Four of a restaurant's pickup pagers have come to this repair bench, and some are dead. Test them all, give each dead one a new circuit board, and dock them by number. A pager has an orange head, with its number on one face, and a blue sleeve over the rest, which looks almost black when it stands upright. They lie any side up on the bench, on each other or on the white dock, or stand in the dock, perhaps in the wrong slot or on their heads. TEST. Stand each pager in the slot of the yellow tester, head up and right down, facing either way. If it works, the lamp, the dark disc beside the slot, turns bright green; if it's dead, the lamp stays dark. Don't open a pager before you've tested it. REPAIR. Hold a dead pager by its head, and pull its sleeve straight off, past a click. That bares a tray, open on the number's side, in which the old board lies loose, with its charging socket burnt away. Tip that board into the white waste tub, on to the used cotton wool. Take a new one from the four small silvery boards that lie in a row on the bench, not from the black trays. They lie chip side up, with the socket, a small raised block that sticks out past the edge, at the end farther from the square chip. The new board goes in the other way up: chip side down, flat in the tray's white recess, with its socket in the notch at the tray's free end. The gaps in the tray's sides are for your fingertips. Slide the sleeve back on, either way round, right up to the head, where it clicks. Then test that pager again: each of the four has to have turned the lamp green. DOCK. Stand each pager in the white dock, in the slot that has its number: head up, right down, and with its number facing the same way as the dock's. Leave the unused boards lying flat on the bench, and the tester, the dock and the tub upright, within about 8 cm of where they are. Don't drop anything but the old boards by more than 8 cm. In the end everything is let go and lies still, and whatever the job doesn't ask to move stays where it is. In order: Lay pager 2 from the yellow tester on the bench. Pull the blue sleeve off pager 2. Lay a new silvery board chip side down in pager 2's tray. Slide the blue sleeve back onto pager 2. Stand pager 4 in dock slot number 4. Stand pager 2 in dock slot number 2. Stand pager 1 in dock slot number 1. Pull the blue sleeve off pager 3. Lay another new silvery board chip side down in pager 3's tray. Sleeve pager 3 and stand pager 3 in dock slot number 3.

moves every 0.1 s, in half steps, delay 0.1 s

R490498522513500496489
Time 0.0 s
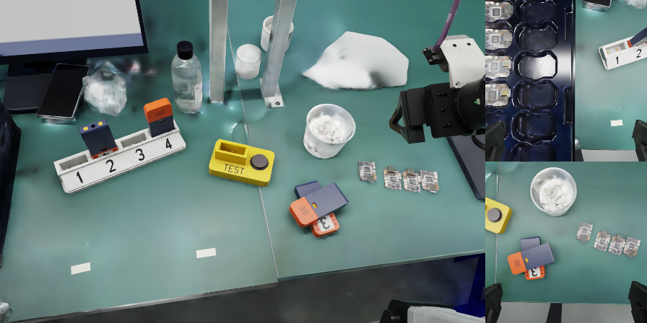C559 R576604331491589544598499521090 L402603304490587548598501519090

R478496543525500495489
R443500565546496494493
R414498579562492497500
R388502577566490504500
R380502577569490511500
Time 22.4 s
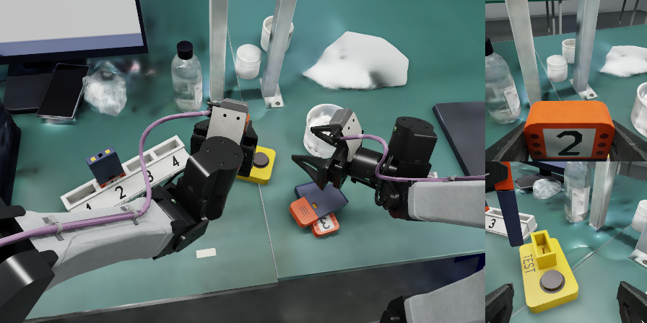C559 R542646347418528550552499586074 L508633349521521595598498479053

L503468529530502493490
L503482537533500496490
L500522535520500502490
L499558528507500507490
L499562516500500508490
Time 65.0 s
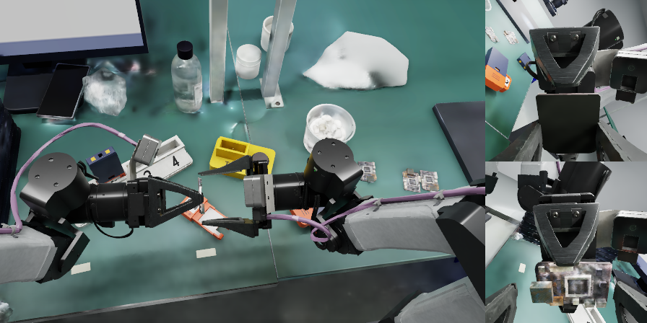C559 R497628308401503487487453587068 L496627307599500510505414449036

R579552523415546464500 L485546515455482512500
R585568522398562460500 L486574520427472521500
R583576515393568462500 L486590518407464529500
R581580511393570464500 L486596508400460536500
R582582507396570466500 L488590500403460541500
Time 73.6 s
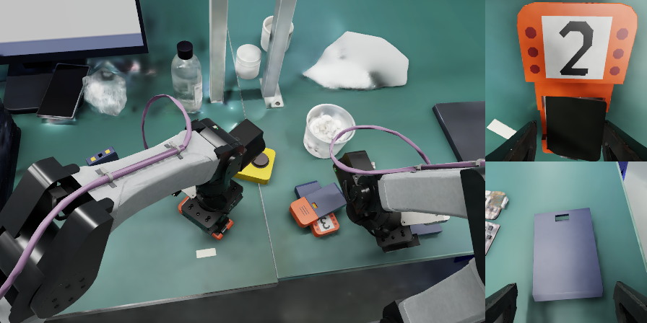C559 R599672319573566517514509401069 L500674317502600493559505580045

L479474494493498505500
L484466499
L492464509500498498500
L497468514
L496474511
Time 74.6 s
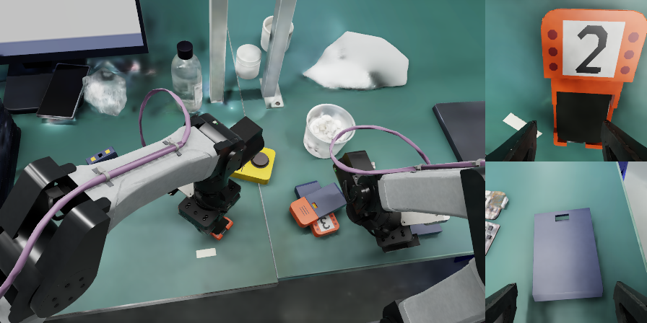C559 R599672319573566517514509401069 L499672316500600490559508580045

L497480507
L497484504
L502488500
L502490500
L504490501
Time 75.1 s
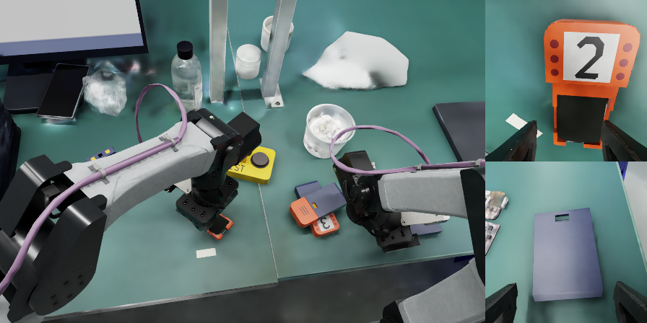C559 R599672319573566517514509401069 L498671317499600490558508581045

L504490501
L504490501
L504490501
L504492501
L502496500
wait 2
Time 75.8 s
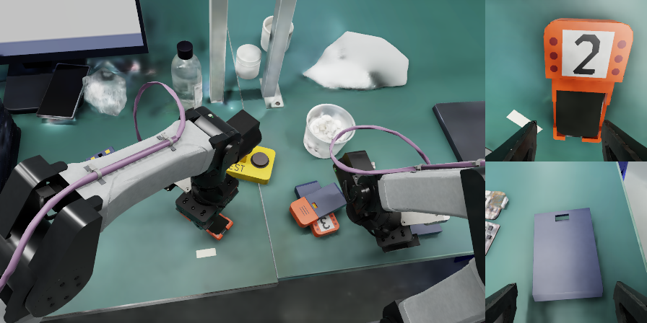C559 R599672319573566517514509401069 L498670317500600491558507581045

hold
L511502508509500498517
L521504516517502495517
L528508513521504496510
L525514507523506496500
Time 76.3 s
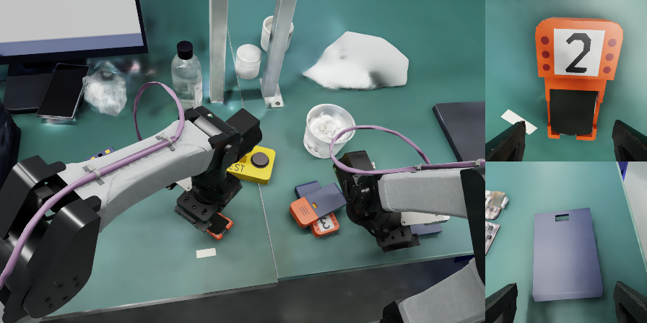C559 R599672319573566517514509401069 L499669318502600494559503581061

L518524493514506501500
L509530483506506503500
L503530493
L499530496501500506500
L498526498501500506500
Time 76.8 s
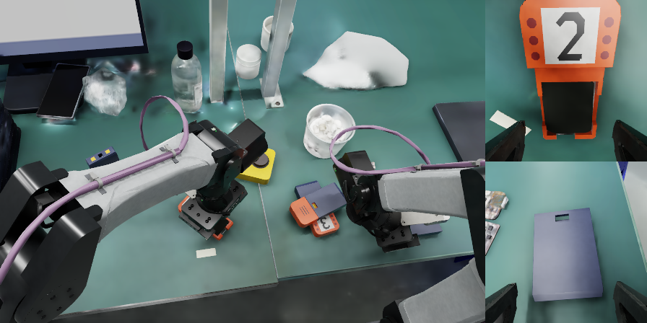C559 R599672319573566517514509401069 L501671316504600499561499579061

L498524498501500506500
L498524498501500506500
L498524498501500506500
L498524498501500506500
L498524498501500506500
L498524498
L499524496
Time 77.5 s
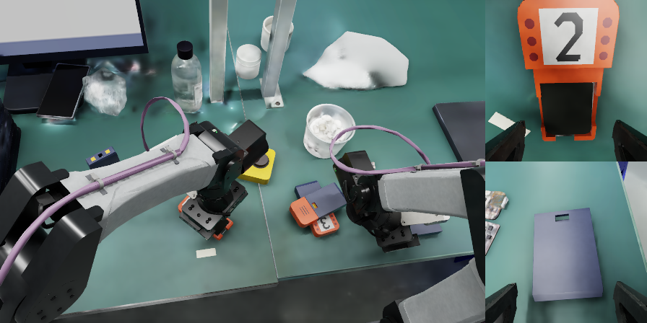C559 R599672319573566517514509401069 L502671317503600500562498579061

L497524495
L495520495
L494512497
hold
hold
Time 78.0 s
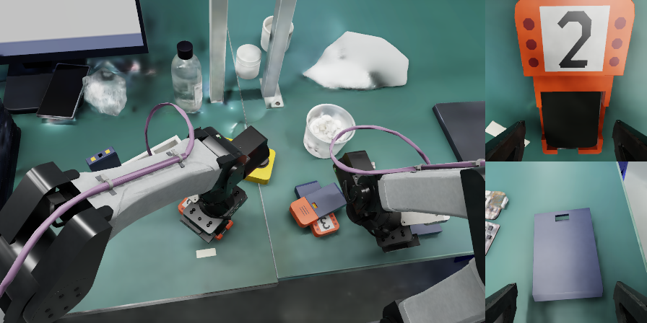C559 R599672319573566517514509401069 L501675316501600499561500579061

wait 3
L500496500
L500494500
L500494500
L500494500
L500494500
L500494500
L500494500
L500494500
L500496500
L500496500
L500496500
L500496500
L502496500
L502496502
L502496502
L502496502
L502496502
L504496503
L504496501
L504496501
hold
hold
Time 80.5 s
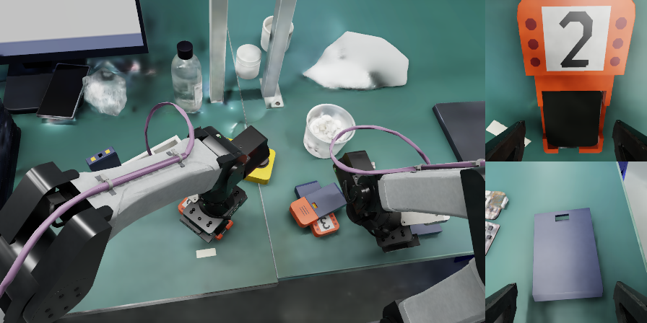C559 R599672319573566517514509401069 L501674316500600499561501579061

L494498499500500502500
L490500498497500504500
L485500495495498505500
L481500494493498505500
L479502492493498507500
L477502494493498507500
L478502498495496505500
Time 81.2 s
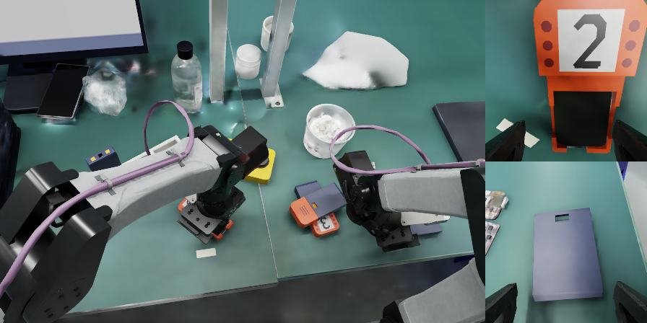C559 R599672319573566517514509401069 L500674315498600496561504579061

L480504500495496503500
L482496497495498503500
L481490492495498505500
L485480493495498503500
L490472498
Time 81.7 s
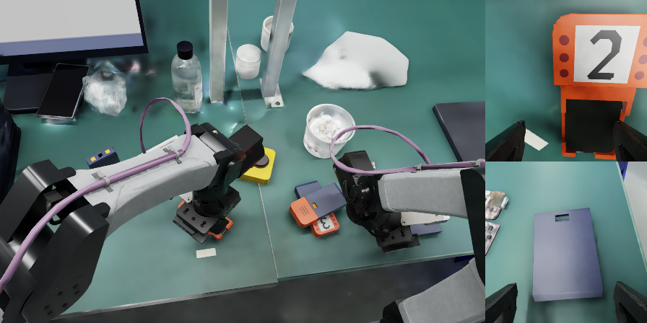C559 R599672319573566517514509401069 L497674314496600494560507580061

L497472504500500500500
L499476508502500498500
L497484506
L494490501
L494490501
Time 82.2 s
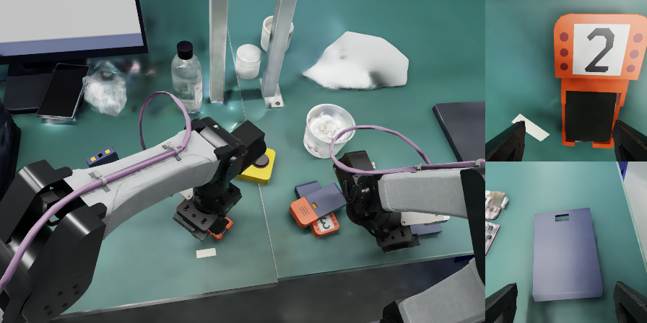C559 R599672319573566517514509401069 L498671314496600494560508580061

L495490503
L495490503
L495490503
L495490503
L498492502
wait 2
L498504498
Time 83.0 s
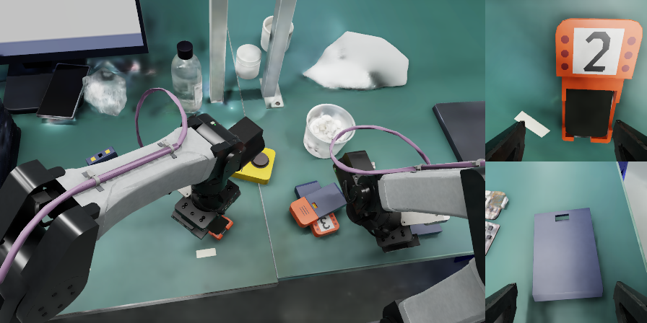C559 R599672319573566517514509401069 L497669315497600495560506580061

L498504498
L498504498
L498504498
L498504498
L498504498
L498504498
L498504498
L498504498
L498504498
L498504500
L498504500
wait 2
L501490504493508484517
L504478511484518468517
L493476548487518449509
L485476581494514436500
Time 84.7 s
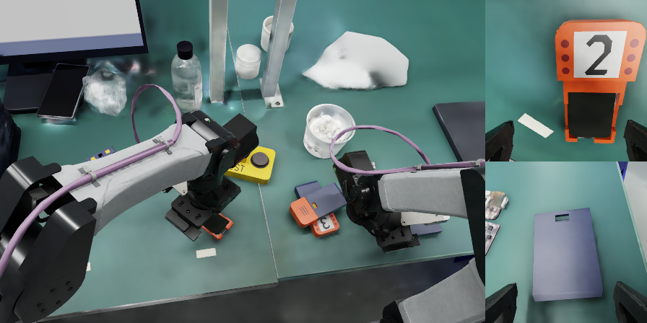C559 R599672319573566517514509401069 L496670316502599490563507577078

L472488574499502453500
L468502553501494474500
L490504522501496486500
L513500505500502490500
L522494504502502488500
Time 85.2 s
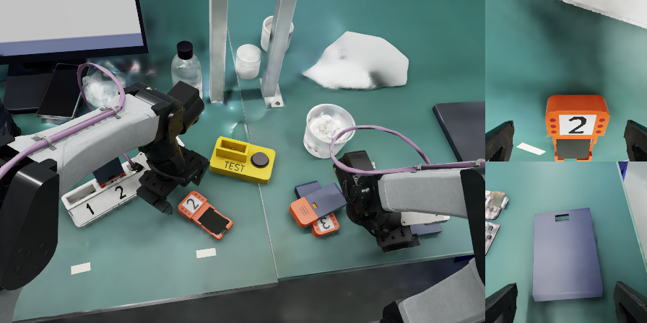C559 R599672319573566517514509401069 L485670327518597487560500580078

L522494504502502490500
L519494506502502490500
L519494506502500490500
L517494505503500493500
L513496505503500494500
